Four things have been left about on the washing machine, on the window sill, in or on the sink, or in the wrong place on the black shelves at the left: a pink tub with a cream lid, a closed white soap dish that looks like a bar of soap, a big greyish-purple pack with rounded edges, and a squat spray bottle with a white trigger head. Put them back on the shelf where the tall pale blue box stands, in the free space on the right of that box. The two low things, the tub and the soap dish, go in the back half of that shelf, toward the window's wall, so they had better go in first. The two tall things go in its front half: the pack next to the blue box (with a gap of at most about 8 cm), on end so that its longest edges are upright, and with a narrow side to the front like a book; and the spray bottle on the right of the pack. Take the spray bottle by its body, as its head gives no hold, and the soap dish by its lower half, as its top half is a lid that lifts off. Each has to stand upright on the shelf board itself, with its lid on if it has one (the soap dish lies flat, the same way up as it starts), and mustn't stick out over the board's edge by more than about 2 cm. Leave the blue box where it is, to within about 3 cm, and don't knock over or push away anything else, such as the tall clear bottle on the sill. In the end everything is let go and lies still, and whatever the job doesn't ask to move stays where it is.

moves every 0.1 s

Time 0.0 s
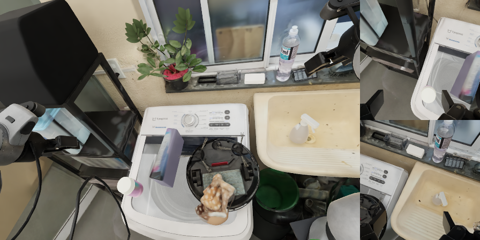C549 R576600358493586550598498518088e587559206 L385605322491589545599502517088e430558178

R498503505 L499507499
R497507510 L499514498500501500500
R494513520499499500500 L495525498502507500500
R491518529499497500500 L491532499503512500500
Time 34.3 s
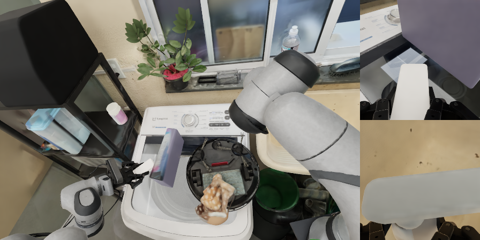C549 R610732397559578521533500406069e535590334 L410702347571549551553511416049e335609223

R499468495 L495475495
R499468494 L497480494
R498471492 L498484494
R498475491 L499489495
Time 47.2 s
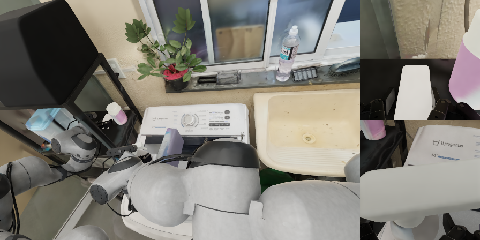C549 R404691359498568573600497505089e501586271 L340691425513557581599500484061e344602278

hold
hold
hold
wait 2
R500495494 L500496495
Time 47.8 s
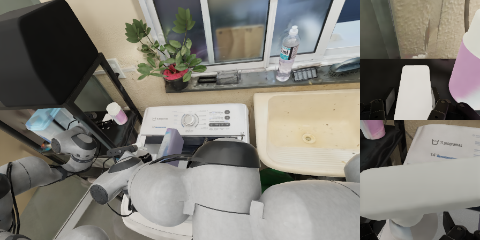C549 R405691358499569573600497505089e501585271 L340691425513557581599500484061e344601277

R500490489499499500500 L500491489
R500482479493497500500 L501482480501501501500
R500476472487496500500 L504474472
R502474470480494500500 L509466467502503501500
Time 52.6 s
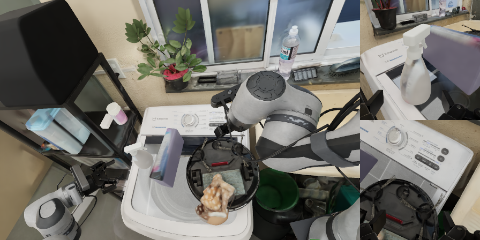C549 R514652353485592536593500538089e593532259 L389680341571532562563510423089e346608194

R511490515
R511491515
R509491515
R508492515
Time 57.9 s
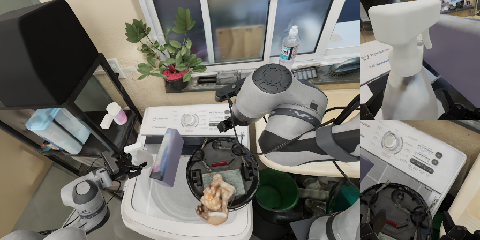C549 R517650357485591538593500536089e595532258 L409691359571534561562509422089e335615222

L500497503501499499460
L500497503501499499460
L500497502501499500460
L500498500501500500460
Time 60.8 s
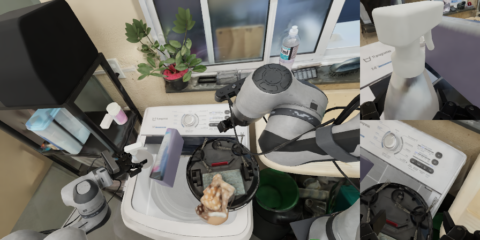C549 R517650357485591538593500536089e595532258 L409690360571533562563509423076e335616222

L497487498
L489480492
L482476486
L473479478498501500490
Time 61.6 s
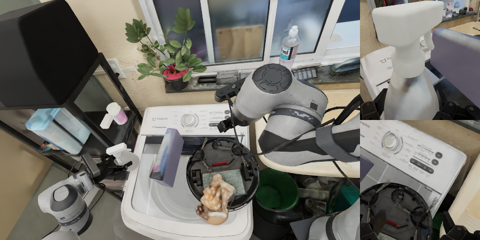C549 R517650357485591538593500536089e595532258 L396680354570532564565508425076e339608208

L460493478497501499490
L457494484497502499490
L454494488497502499490
L452494494497502499490
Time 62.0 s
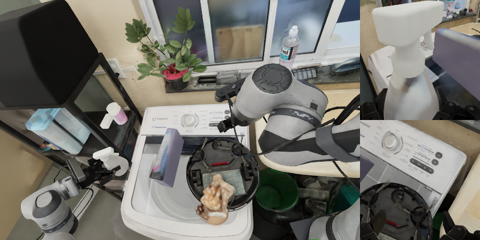C549 R517650357485591538593500536089e595532258 L382677348570533564566507425076e343603200

L451494498497502499490
L451494503497502499490
L451494507497502499490
L452494513497502498490
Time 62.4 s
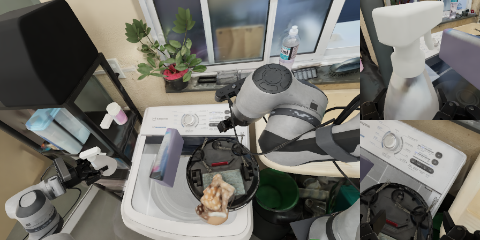C549 R517650357485591538593500536089e595532258 L368674348570533564566505425076e343602200

L453495518497502498490
L456496526497502498490
L459497532498502499490
L464497539498502499490
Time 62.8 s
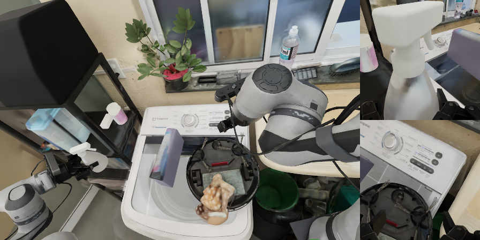C549 R517650357485591538593500536089e595532258 L357672354569535563566504425076e340601207

L468497543498502499490
L475498547498502498490
L480499550498502498490
L488501551498502499490
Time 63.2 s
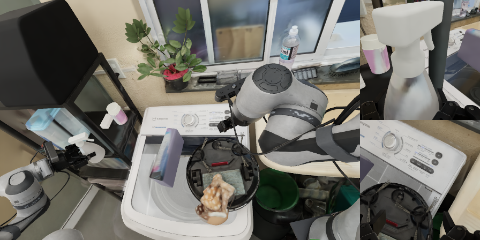C549 R517650357485591538593500536089e595532258 L351670367569537562565503424076e336601219

L493502552498503499490
L502503550498503499490
L507503549497502500490
L513506543497502500490
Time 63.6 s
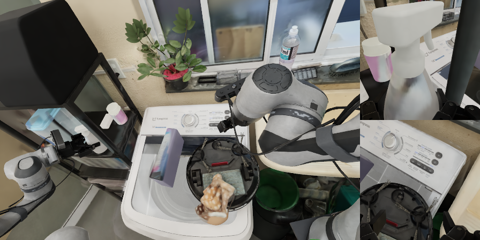C549 R517650357485591538593500536089e595532258 L354670378571539559563502423076e334602230

L514508538
L510509529498501501490
L506513522
L503516517
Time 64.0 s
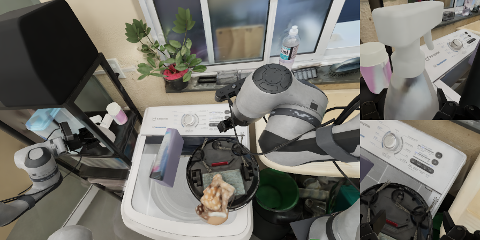C549 R517650357485591538593500536089e595532258 L361670387572540556561501421076e334602239

L501519514498500501490
L499518512
L497518511
L495518510
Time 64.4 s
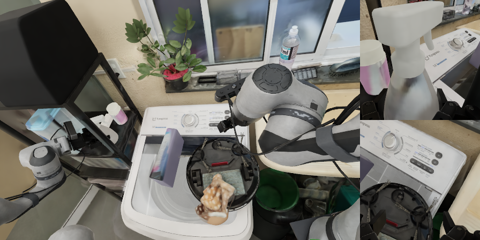C549 R517650357485591538593500536089e595532258 L363673389572541556561500421076e334603242

L495519509
L494519508
L494518508
L493518507e500505512
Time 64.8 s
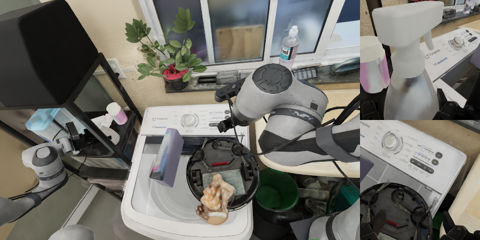C549 R517650357485591538593500536089e595532258 L364675389572541556561499421076e334604243

L493515507e500503512
L493513507
L493510507
L493509507
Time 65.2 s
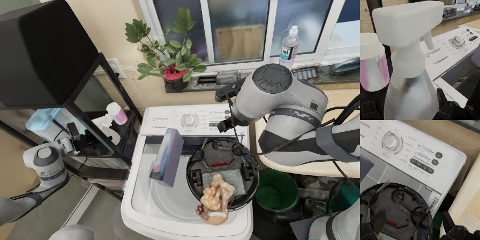C549 R517650357485591538593500536089e595532258 L364677389572541556562498421076e334605243

L493509506
L494508506
L496506504500500501514
L498503502500500501513
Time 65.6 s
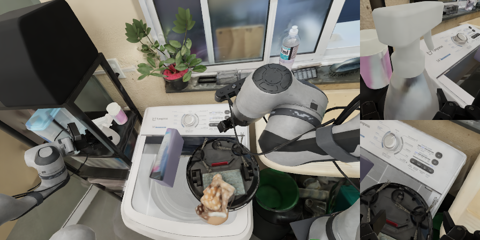C549 R517650357485591538593500536089e595532258 L362678391572542556562500421079e334605245

L499501500500500500513
L499501498500500500507
L500502497
L501502497
L501502497
L501502497
L501502497
L501501497
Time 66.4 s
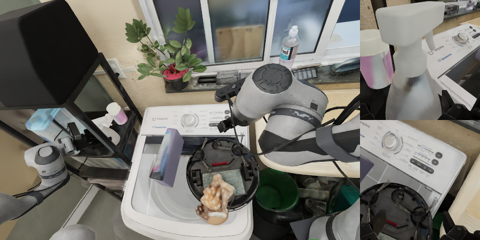C549 R517650357485591538593500536089e595532258 L362679392571542556562500421089e334605246

L501501498
L501500498
L501500498
L501500498
L502500499
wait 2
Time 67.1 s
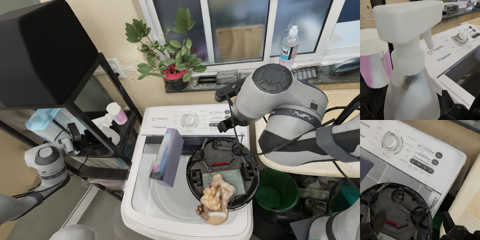C549 R517650357485591538593500536089e595532258 L362679391572542556562500421089e334605245

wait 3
L495497496
L490495493
L483489484500499501500
L479484477
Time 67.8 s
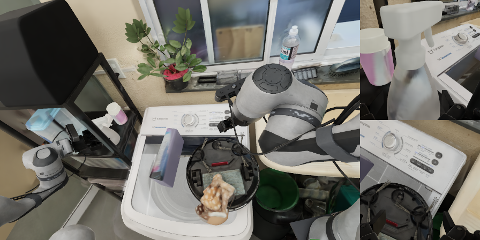C549 R517650357485591538593500536089e595532258 L359678389571541557563500422089e334604243

L480479468497498503500
L483477461495498505500
L494478455492496507500
L502479451490495509500
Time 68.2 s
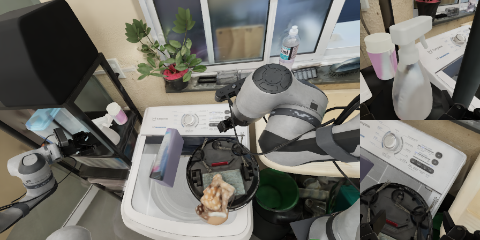C549 R517650357485591538593500536089e595532258 L353671380568543560565502424089e335599233

L512483451487493510500
L519486452486491512500
L525489453485491512500
L528491454484490512500
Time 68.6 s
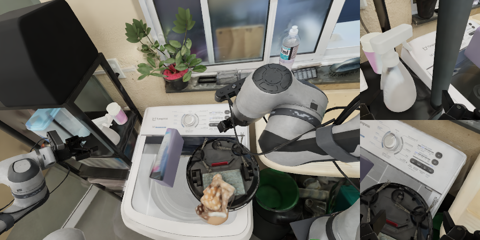C549 R517650357485591538593500536089e595532258 L357665369560552561571502429089e340585222

L531493455484490512500
L532494456483489512500
L535496460483489512500
L536497463482489512500e553430498
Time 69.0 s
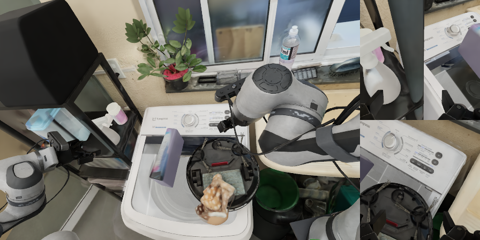C549 R517650357485591538593500536089e595532258 L367660359550562560576502435089e350568215

L538499468482489511500e555432507
L539500472482489512500
L540502478482489512491
L540504483482488512491
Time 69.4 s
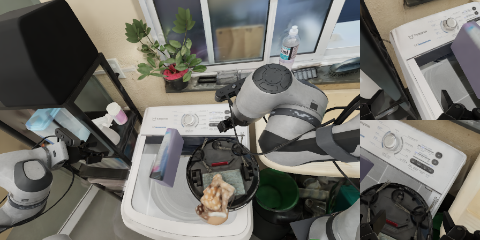C549 R517650357485591538593500536089e595532258 L380655352539574555581501441083e364553215

L540507488482488511493
L539508493483488510500
L538509498483488510500
L537509503484488509500
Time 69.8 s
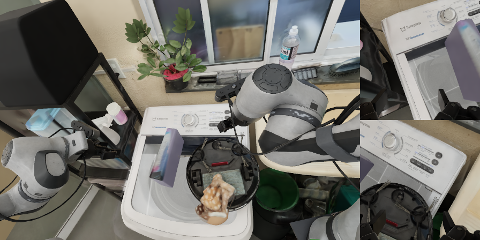C549 R517650357485591538593500536089e595532258 L394654350528584547585501447080e379540222

L537509508485489509500
L537509512486489508500
L537510516486490507500
L535508520487490506500
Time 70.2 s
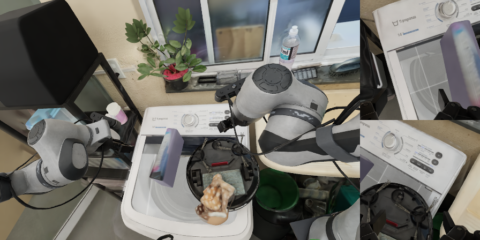C549 R517650357485591538593500536089e595532258 L407655353518591538588502453080e393533231

L534508524487491506500
L534508526487491506500
L534509528487491506500
L535510530487491506500
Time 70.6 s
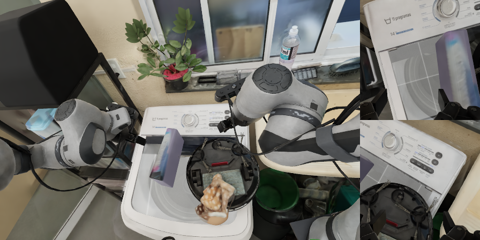C549 R517650357485591538593500536089e595532258 L418656358510595529591503459080e403531241

L538511532487492505500
L540511532488492505500
L543510530489492504500
L543509527490493504500
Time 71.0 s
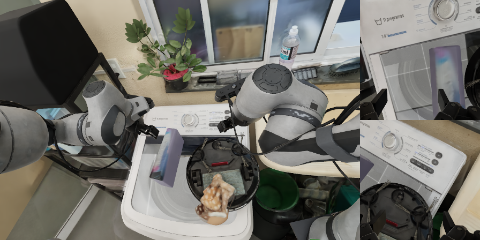C549 R517650357485591538593500536089e595532258 L429658364504598520593503463080e413531252

L533507520492494503500
L530505516493495502500
L527503511495495501500
L526501508496495501500
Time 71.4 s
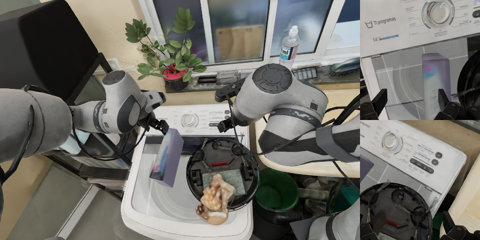C549 R517650357485591538593500536089e595532258 L437660368501599515594504466080e419533259

L526499506496496500500
L524499504497496500500
L521499503497497500500
L519499502498497500500
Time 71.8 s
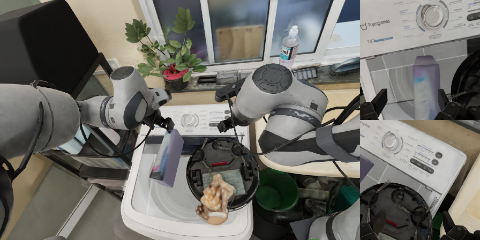C549 R517650357485591538593500536089e595532258 L443659368500599513594504466080e421533260

L517499501498497500500
L517499500498497500500
L515499500498497500500
L513499500498497500500
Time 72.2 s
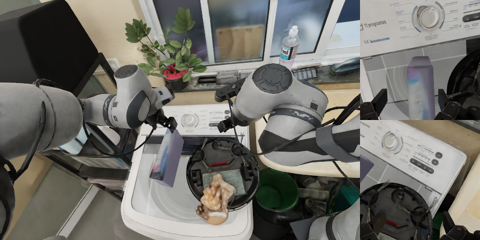C549 R517650357485591538593501536089e595532258 L446659368501599513594504467080e422533260

L512499500
L510500501
L508500501
L507501501
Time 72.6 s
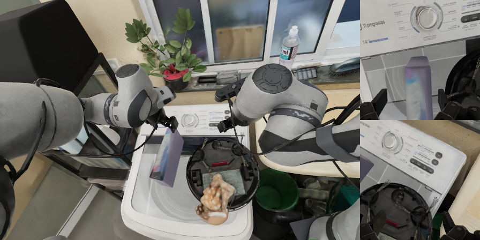C549 R517650357485591538593501536089e595532258 L447658368501599512594504467080e422533260

L507501501
L507501501
L506501501
L505501501
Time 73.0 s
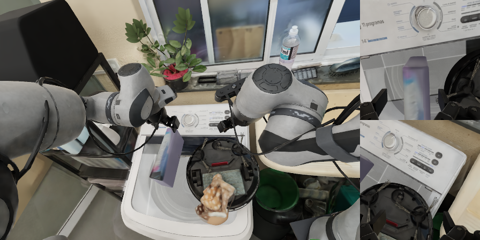C549 R517650357485591538593501536089e595532258 L448658368500599511595504469080e423534260

L502501501
hold
hold
hold
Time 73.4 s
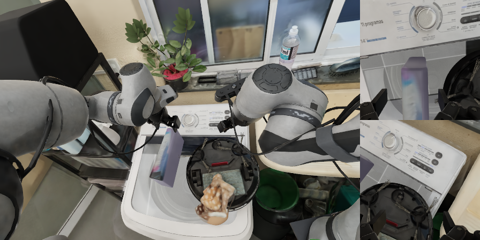C549 R517650357485591538593501536089e595532258 L448659368500599511595504469080e424534261

hold
L500506501499500500500
L500514502498500501500
L500525505496500501500
L501534508494501502500
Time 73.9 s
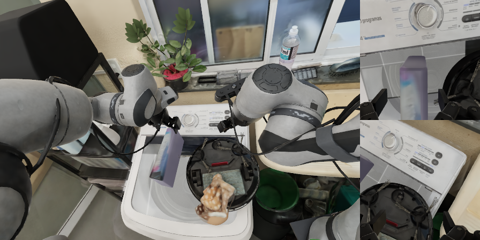C549 R517650357485591538593501536089e595532258 L449662368500600509596503471080e426535263

L501539511493502502500
L501539512493502502500
L500530512495502502500
L499525511496502502500
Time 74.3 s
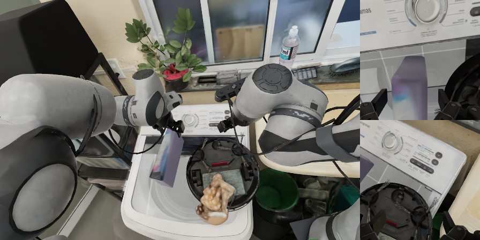C549 R517650357485591538593501536089e595532258 L450672370498600502596503471080e433539271

L498520510497502501500
L498517508497502500500
L498514507497502500500
L498512506498502500500
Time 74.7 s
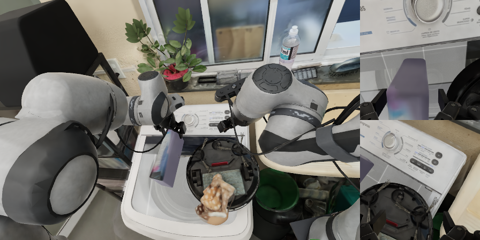C549 R517650357485591538593501536089e595532258 L450677371497600499596503472080e436543276

L498511505498502500500
L498511504498502500500
L498510504498502500500
L498509504498502499500
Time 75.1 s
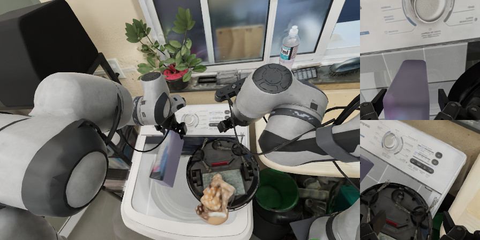C549 R517650357485591538593501536089e595532258 L450680372496600498596503472080e438544278

L498508504498502499500
L497505503
L497503503
L498502502
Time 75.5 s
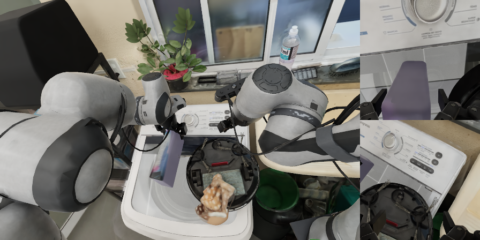C549 R517650357485591538593501536089e595532258 L450682373496600496596503472080e439545279

L498501502
L498501501500503499460
L497501501500502499460
L498501500500501500460
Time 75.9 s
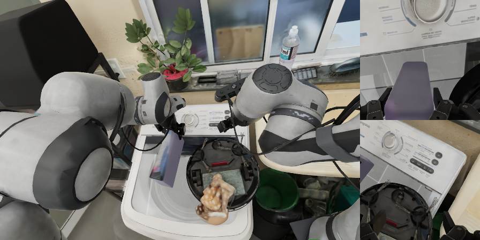C549 R517650357485591538593501536089e595532258 L449682373497600496595502470062e438546280

L500500500500501500460
L501501500500501500460
L499504497500500501460
L498504495500500501460
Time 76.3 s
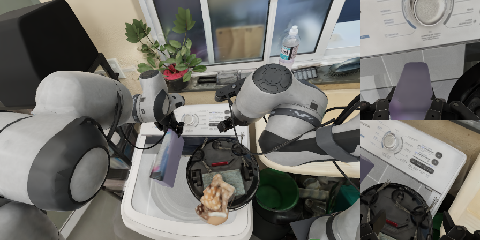C549 R517650357485591538593501536089e595532258 L450680374498600496595501470050e438545279

L498504495500500501460
L498504495500500501460
L498504495
L499504495
L498504495
L498504495
L498504495
L499504495
L499504495
L499504495
L498504495
L499504495
L499504495
L499504495
L498493495502500500490
L498483494505500499490
L497473491508500498490
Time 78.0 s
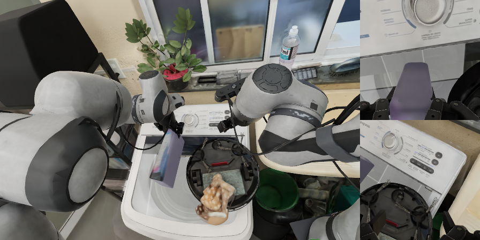C549 R517650357485591538593501536089e595532258 L449680373498600497595501470050e437545279

L496464489511500497490
L496456488513500496490
L496450488515500496490
L497446488516499495490
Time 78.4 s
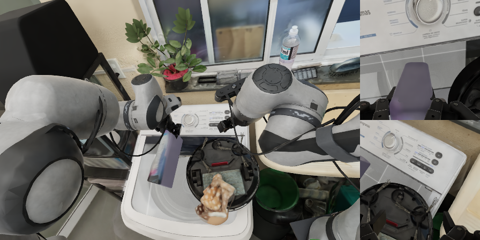C549 R517650357485591538593501536089e595532258 L448674370500600507595502469050e432539271

L498445487517499494490
L500445486517499493490
L501445485518499492490
L501446485519499492490
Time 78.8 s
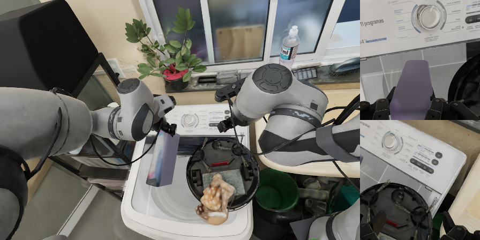C549 R517650357485591538593501536089e595532258 L446666368502598518595504469050e424534262

L502447485521499491490
L502448485525499489490
L501449485528500488490
L501453485529500488490
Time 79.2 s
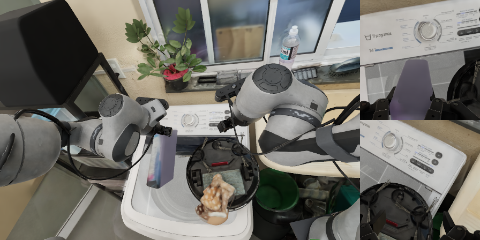C549 R517650357485591538593500536089e595532258 L445657363509591540595504470050e413531249

L502456485528500488490
L503458488525499489490
L503458491523499490490
L500455495518499493490
